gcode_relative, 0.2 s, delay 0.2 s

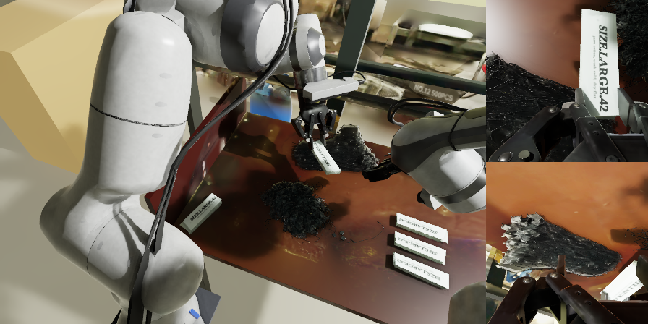R 484 -114 124, 34 43 -83, -79 61 -1, 72. L 542 49 102, -39 -35 -85, -66 75 0, 37. Camera -119 12 731, 61 25 -75, 37 -93 -1

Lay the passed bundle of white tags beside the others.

T1 G91 G1 X0.0 Y0.5 Z0.1 A0.1 B0.1 C0.0 S72.0
T2 G91 G1 X8.2 Y-14.8 Z0.9 A0.0 B-0.1 C2.8 S0.0
